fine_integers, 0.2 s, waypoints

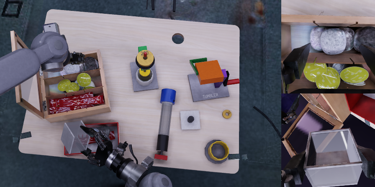R 312 204 148, 49 85 -18, -67 23 -70, 70. L 576 291 95, 25 7 -97, 28 -96 0, 75. Camera 169 -5 1165, 29 3 -96, 9 -100 0
31196,20382,14804,-14043,10613,1858,7014,57571,29143,9545,-30463,-4415,-3972,7540

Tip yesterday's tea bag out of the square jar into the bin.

31521,20271,14702,-12588,12040,3547,2870,57560,29136,9536,-30464,-4378,-3951,7643
